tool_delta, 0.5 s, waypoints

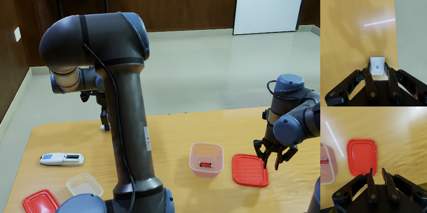R 369 718 822, 0 100 0, 98 0 -17, 32. L -219 761 1124, 0 100 0, 2 0 100, 44. Camera 775, 0 51 86, 100 0 0

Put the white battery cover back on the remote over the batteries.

R500500501500500500499 L519449470500500500460
